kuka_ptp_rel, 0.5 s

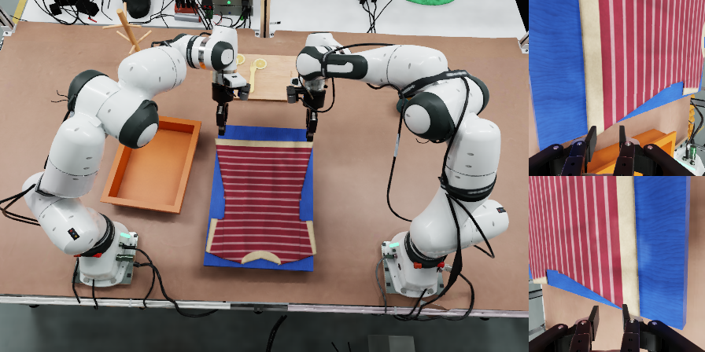R joints 16 35 20 -96 12 96 -58, 384 -169 127, -64 1 -76, 76 -2 -64, 32. L joints -47 40 15 -87 -26 88 69, 394 150 131, -65 4 -76, -76 3 65, 31. Camera -276 0 1282, 40 -1 -92, 3 -100 2

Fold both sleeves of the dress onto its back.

R: PTP_REL {A1 -0.05, A2 -0.22, A3 0.01, A4 0.25, A5 0.00, A6 -0.43, A7 -0.11}
R: GRIP(31.5)
L: PTP_REL {A1 -0.06, A2 0.07, A3 0.23, A4 0.62, A5 0.00, A6 -0.60, A7 0.11}
L: GRIP(31.5)
